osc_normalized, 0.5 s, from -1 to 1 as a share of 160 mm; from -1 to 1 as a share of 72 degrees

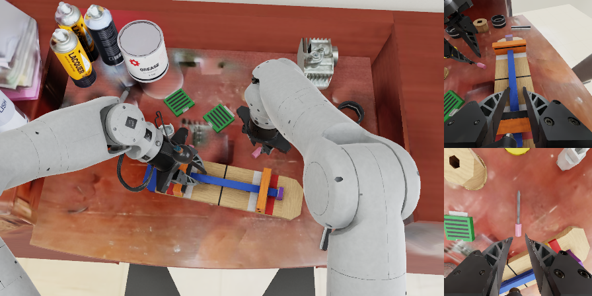R 486 -80 50, -5 4 -100, -66 -75 0, 29. L 394 51 77, -11 -62 -78, -97 24 -6, 30. Camera 103 -12 972, 38 2 -93, 6 -100 0

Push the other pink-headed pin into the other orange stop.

[0.000, 0.000, 0.000, 0.000, 0.000, 0.000, 0.28, 0.018, -0.005, -0.030, -0.020, 0.039, 0.055, 0.26]
